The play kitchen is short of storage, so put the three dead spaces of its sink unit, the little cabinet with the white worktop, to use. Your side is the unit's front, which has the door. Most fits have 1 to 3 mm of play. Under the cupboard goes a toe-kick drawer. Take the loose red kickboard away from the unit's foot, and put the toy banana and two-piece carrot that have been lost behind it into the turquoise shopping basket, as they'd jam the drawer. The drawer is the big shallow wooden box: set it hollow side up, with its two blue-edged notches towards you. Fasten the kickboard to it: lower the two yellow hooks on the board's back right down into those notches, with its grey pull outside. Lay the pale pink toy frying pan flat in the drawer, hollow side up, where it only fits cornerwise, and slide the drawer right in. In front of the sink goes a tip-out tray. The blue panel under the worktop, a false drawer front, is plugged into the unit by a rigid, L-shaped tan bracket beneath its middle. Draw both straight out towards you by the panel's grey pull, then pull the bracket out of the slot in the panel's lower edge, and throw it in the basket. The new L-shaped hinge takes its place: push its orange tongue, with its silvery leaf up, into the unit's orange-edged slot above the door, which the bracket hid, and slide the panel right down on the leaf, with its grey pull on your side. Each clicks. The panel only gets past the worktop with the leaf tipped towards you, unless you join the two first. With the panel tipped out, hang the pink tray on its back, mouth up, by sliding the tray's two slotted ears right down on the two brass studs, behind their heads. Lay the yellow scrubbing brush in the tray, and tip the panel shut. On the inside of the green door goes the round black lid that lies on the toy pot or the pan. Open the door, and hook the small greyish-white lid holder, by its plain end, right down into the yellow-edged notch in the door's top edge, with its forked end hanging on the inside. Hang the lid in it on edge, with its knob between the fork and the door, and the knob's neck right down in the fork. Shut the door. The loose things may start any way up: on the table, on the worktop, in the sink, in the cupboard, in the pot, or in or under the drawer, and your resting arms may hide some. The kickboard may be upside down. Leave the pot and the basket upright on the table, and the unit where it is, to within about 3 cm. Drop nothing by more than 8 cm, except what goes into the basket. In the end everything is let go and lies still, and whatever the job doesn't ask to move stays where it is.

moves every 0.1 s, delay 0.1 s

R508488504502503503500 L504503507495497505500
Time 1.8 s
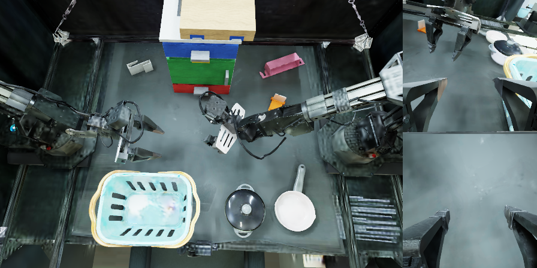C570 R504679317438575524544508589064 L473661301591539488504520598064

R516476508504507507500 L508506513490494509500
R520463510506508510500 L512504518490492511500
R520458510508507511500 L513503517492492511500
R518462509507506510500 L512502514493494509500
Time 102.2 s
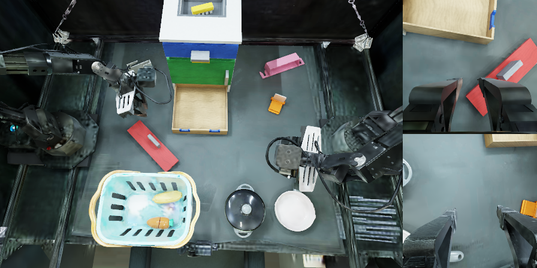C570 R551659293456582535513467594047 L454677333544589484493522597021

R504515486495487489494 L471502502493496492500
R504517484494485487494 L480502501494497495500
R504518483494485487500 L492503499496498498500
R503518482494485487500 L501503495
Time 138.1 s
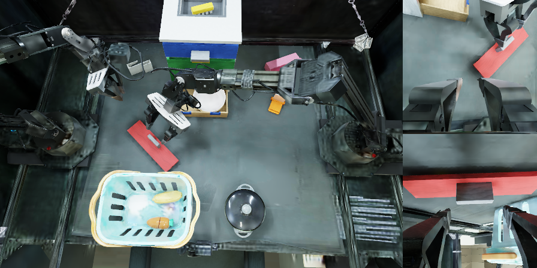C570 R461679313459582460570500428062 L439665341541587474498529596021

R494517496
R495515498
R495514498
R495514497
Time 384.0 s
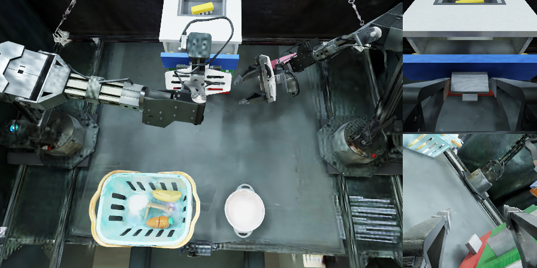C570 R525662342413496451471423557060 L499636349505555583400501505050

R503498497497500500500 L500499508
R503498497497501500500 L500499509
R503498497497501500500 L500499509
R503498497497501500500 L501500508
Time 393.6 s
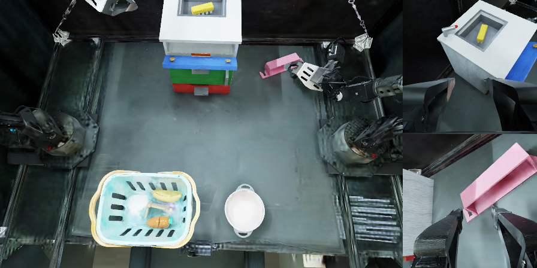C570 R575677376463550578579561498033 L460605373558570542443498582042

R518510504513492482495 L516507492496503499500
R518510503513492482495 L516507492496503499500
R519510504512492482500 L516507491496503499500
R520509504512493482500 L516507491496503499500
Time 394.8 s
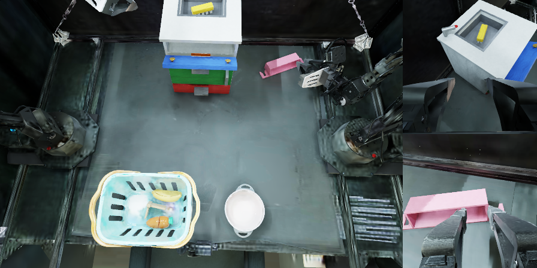C570 R589682385466534588594508534023 L460605373558570542443498582042

R511505497503499494500 L516507492496503498500
R510505497503499494500 L516507492496503498500
R507505496501499496500 L516508491495503499500
R505504494 L515508491495503499500
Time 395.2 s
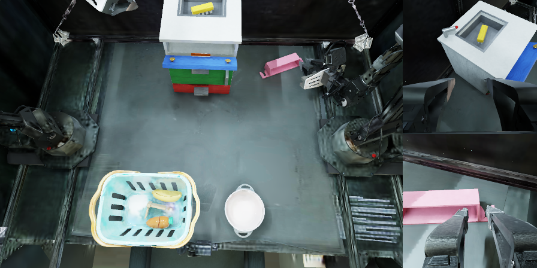C570 R591683386466531589593500536021 L460605373558570542443498582042

R503503493 L516508491495503499500
R503503493 L516508492496503499500
R503503493 L516508492496503499500
R503503494 L516508492496503499500
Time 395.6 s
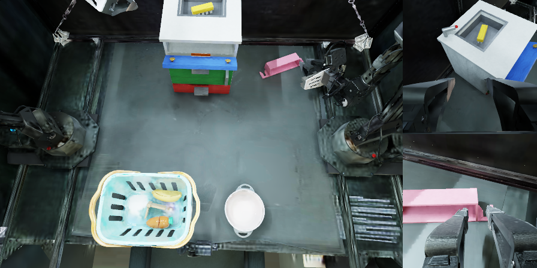C570 R592683386466531589593499536021 L460605373558570542443498582042

R503503493 L516508491495503499500
R503503493 L516508491495503499500
R503503493 L516508491495503499500
R503502493 L516508492496503499500
R503502493 L516507492496503499500
R502502495 L513505493497503499500
R502502495 L511504495497502499500
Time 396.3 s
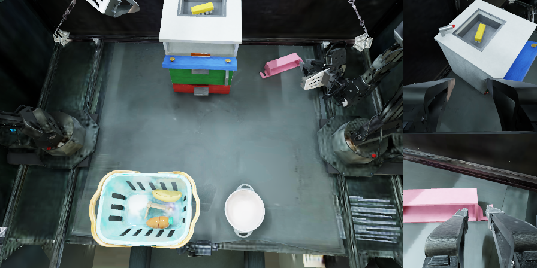C570 R592683386466531589593499536021 L461606372558571540444499583042

R502502495 L511504495497502499500
R502502495 L510504495497502499500
R502501495 L510504495498502499500
R502501495 L510504495498502499500
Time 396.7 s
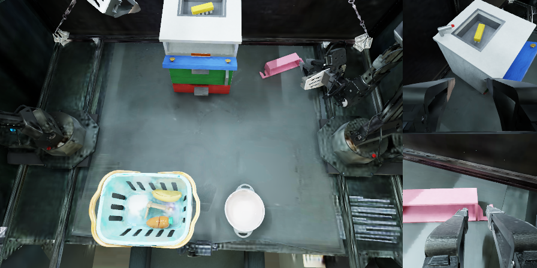C570 R592683386466531589593499536021 L461606372558571540444499583042

R502502495 L510504495498502499500
R502502495 L509504495497502499500
R502502495 L509504495497502499500
R502501495 L509504495498502499500
R502502495 L509504495498502499500
R502501496 L509504495498502500500
R502501497 L508505495498502500500
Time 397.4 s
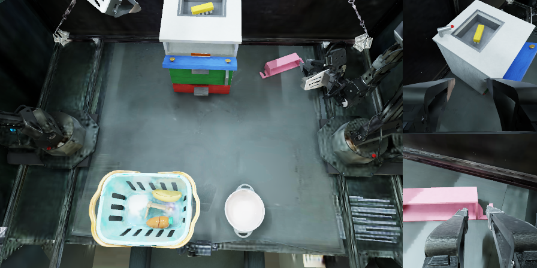C570 R592684386466532588593499536021 L462606372559570540444500583042

R502501497 L509505495498502500500
R502501497 L509504495497502499500
R502501497 L509504495497502499500
R500506502500501500500 L509504495497502499500
R497510507501501500500 L509504495
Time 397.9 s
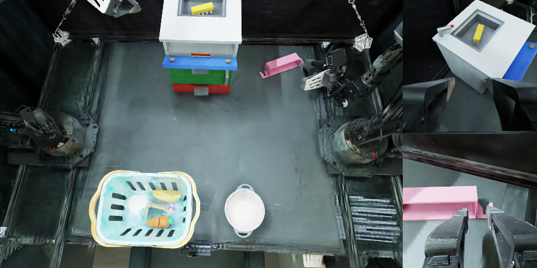C570 R592684386466532588593499536021 L462606372559571540444500583042

R496509508 L508505496
R494506510 L508505496
R493505509502499501500 L508505496
R493504509 L508505496
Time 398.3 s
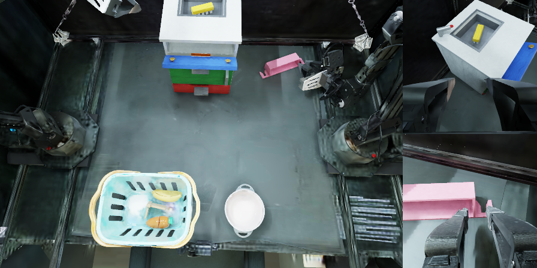C570 R592687388468532589594499535021 L462606372559571539444500583042

R494503507 L508505496
R494502507 L508505496
R494502507 L508505496
R493503508 L507504497
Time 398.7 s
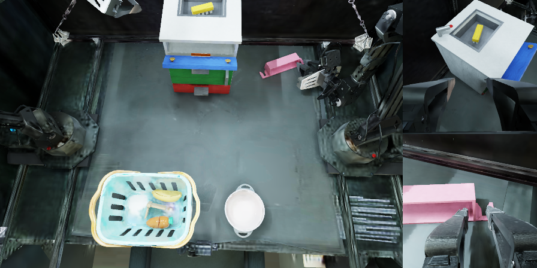C570 R592689390467531589594499535021 L462606371559571539444501583042

R493504508 L505503497
R494502505 L503502498
R495500503 L503501499
R496499502 L503501499
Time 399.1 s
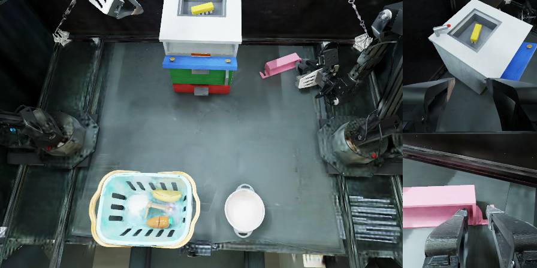C570 R591690392467531589594499535021 L463606371559571538445502583042

R496499502 L502500498
R496499502
R496499502
R496499501
R496499501
R496499501
R497499501
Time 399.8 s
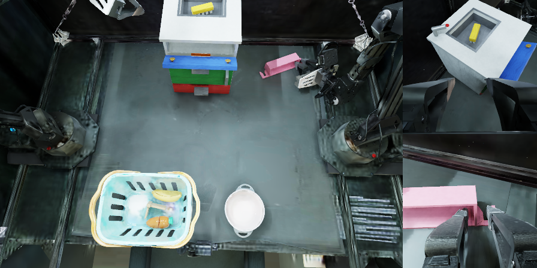C570 R590690392467531589594499535021 L464607371560571537445502584042

R497499501
R498499501
R498499501
R498499501
R498499501
R498499501
R498499501
R498500501
R498499501
R498499501
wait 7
R500500500500500500480
R500500500500500500480
R499487499501500500492
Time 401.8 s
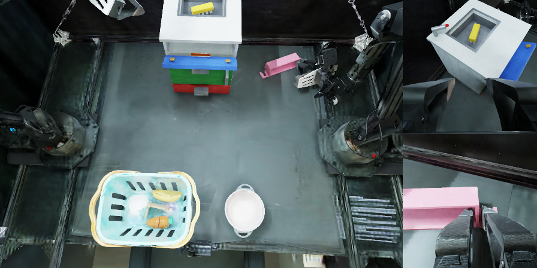C570 R590690392467531589594499535006 L464607371560571537446502584042

R500474499
R495459495504498503500
R493451492506497506500
R489445489509495508498
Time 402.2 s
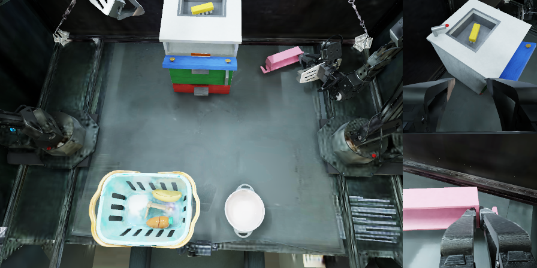C570 R589680393465526590593499536003 L464607371560571537446502584042

R488441489510495509498
R487438490510495509498
R486436491511495509498
R486436490510494509498
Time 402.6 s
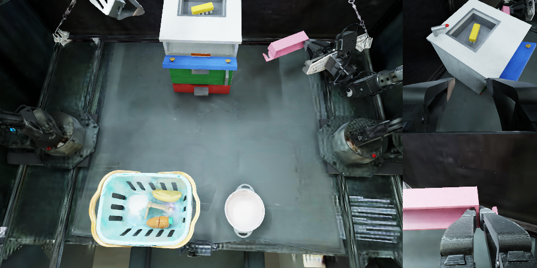C570 R584658390458510590591503542003 L464607371560571537446502584042

R485436490510494509498
R481435488508493509498
R476435486505491509498
R469440481499488508498
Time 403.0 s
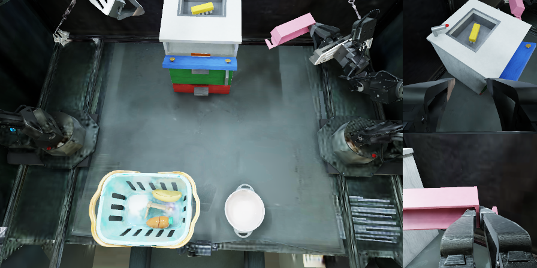C570 R578636385451496587587508549003 L464607371560571537446502584042

R466443479495487506498
R461450474490487503498
R459454471486487500498
R457458471482488499498
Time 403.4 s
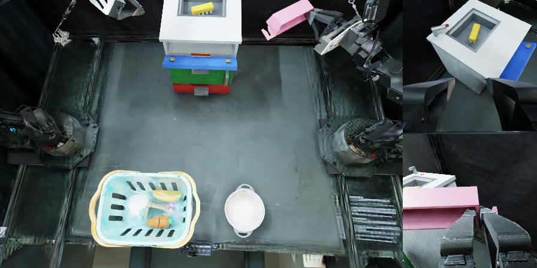C570 R566618377438499579577518561003 L464607371560571537446502584042

R459458473481490497498
R460459474480493495498
R460458475480495494498
R460460475481498492498
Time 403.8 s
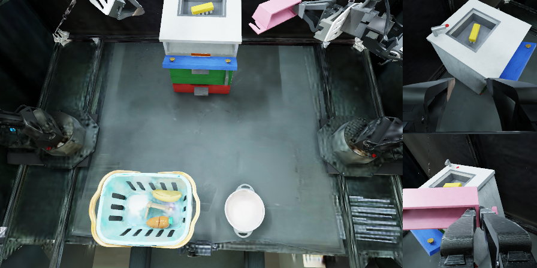C570 R552604366430519568570532563003 L464607371560571537446502584042

R461461475481501491498
R463463476483505491498
R464465477484508492498
R467473479486512492498
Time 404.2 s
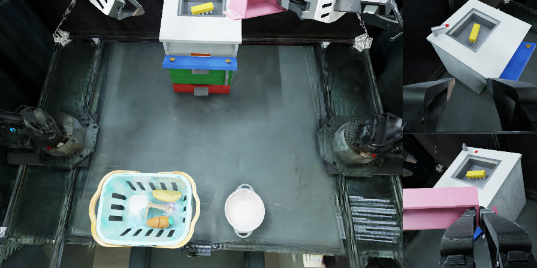C570 R538592356434542562575540553003 L464607371560571537446502584042

R469481480488515491498
R472494483490517490498
R475503485492518489498
R478516488494517487498
